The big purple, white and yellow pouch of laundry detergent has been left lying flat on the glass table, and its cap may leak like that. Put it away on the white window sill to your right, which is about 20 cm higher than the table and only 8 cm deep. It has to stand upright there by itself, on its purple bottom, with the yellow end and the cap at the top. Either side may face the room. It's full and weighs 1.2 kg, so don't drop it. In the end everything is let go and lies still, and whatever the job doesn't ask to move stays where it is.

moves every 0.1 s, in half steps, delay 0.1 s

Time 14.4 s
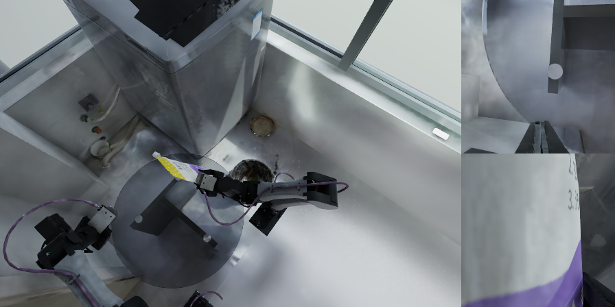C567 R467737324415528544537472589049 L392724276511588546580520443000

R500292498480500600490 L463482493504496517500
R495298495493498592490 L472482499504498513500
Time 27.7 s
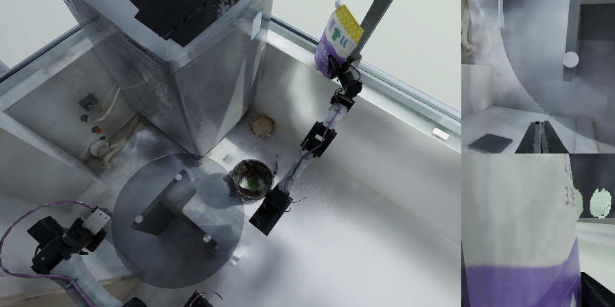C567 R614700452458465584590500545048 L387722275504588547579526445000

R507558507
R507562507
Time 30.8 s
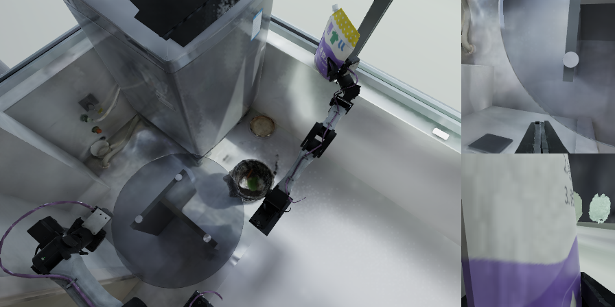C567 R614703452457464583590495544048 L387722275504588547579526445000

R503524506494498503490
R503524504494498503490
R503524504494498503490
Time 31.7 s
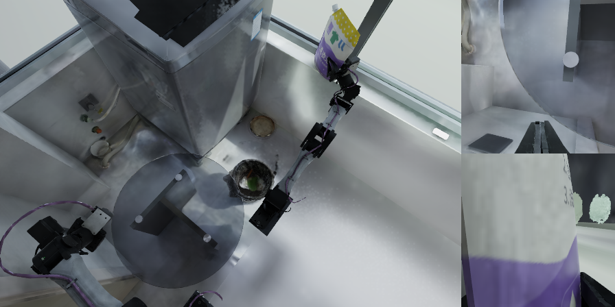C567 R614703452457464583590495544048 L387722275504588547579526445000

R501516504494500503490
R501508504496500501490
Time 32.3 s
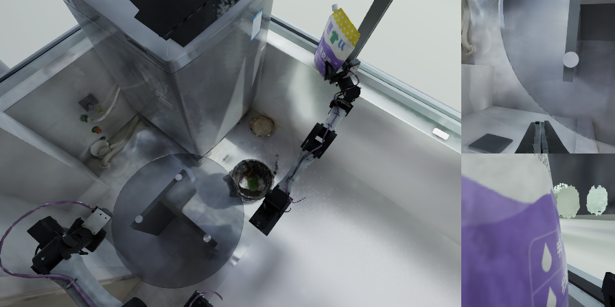C567 R618713454461468586590506543082 L387722275504588547579526445000

R473416489518500486500
R473408487520500484500
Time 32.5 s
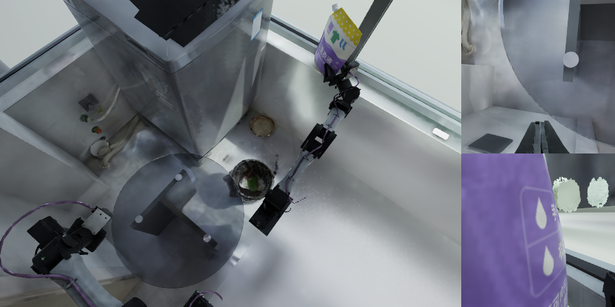C567 R618713454461469587590507543082 L387722275504588547579526445000

R481404471522500485500
R489402456522500485500
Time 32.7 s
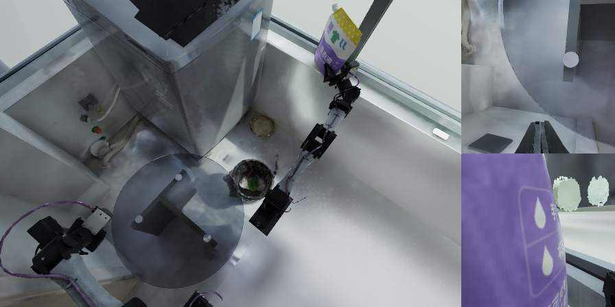C567 R618714454461470587590508544082 L387722275504588547579526445000

R503400428522500485500
R518396401522500485500
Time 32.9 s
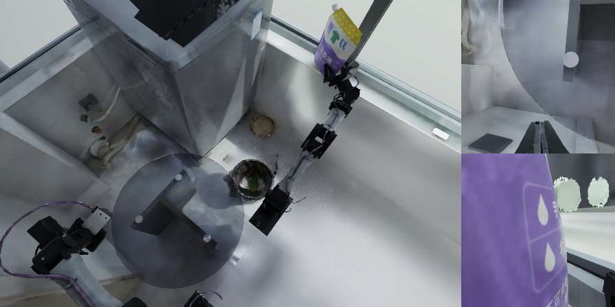C567 R618714453461469587590507543082 L387722275504588547579526445000

R518396383518500484500
R511394378514500482500
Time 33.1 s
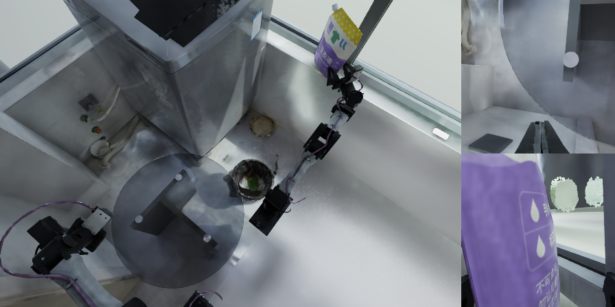C567 R623714447463469588591508541082 L387722275504588547579526445000

R491394374495502475500
R476394372478504469500
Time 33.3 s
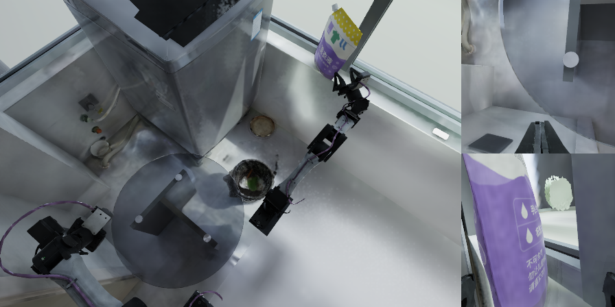C567 R629714436467473590592513538082 L387722275504588547579526445000

R464390387474504463500
R459386408477502459500
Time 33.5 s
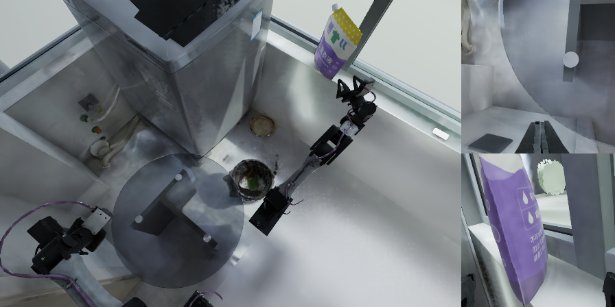C567 R630714429469483593592518534082 L387722275504588547579526445000

R456392446493498459500
R455416474502494466500
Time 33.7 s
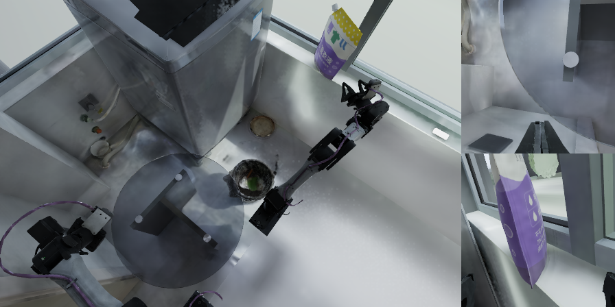C567 R631710421471493595594516530082 L387722275504588547579526445000

R453430492509490473500
R456428497513492475500
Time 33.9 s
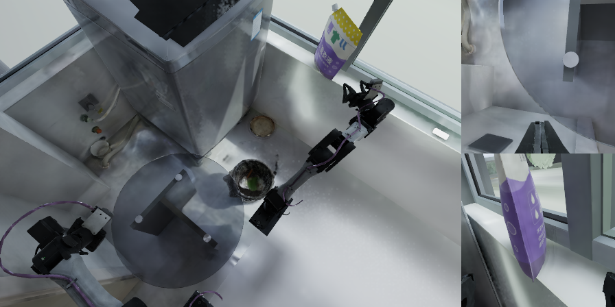C567 R631710420472497596595516528082 L387722275504588547579526445000

R456416497517492474500
R458410497520492472500
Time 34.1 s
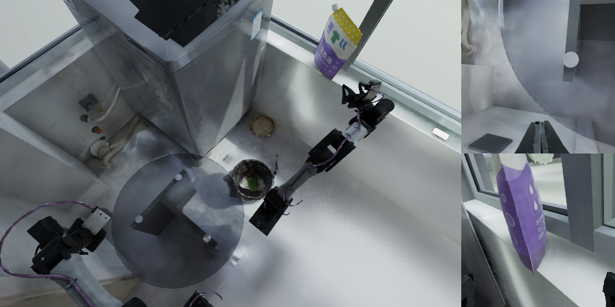C567 R631712420471499596594517528082 L387722275504588547579526445000

R460408495519492474500
R464412496519494476500
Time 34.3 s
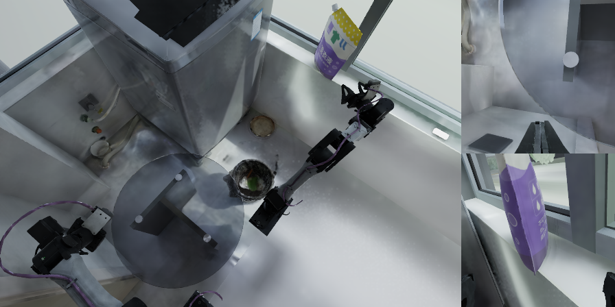C567 R630710420470499595594515530082 L387722275504588547579526445000

R475424493517496480500
R489450495512498487500
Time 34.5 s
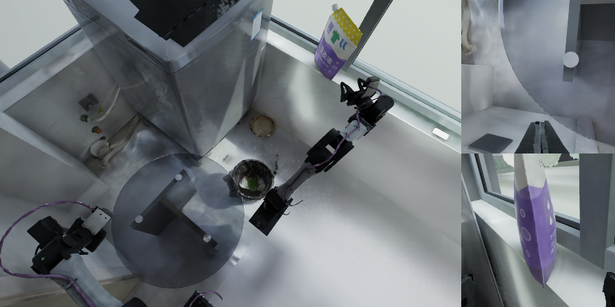C567 R627704420468496595594508532082 L387722275504588547579526445000

R500480498505500495500
R506502503
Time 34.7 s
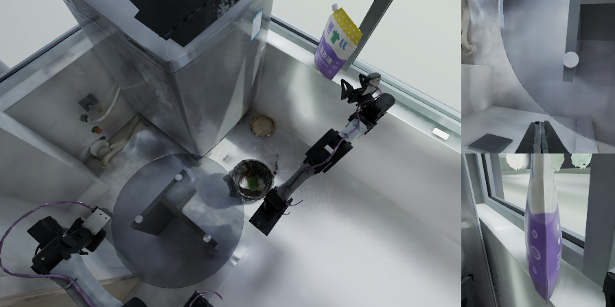C567 R625699419467494594594502534082 L387722275504588547579526445000

R508508503
R508508503
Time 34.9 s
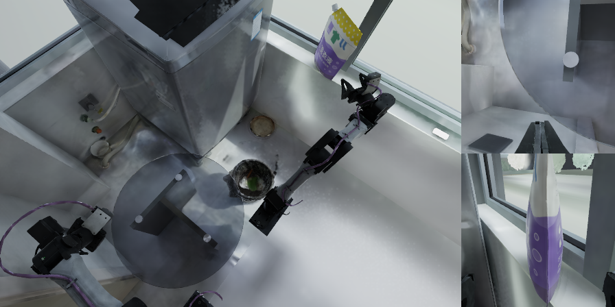C567 R625699419466494594594502534082 L387722275504588547579526445000

R508510503
R506512503
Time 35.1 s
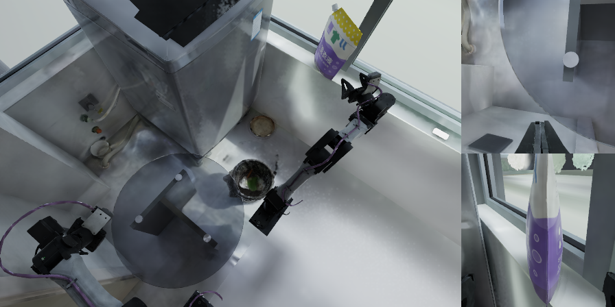C567 R625698419466494594594501534082 L387722275504588547579526445000

R506514503
R506514503
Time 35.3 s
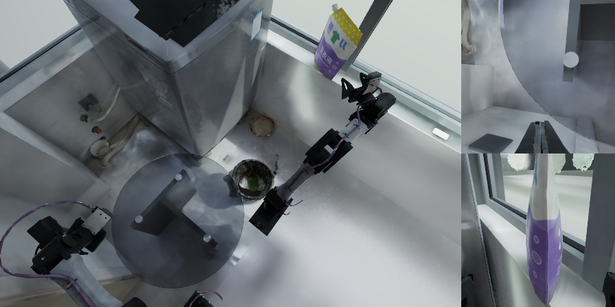C567 R625698419466494594594501534082 L387722275504588547579526445000

R506514503
R506514503
R506512503
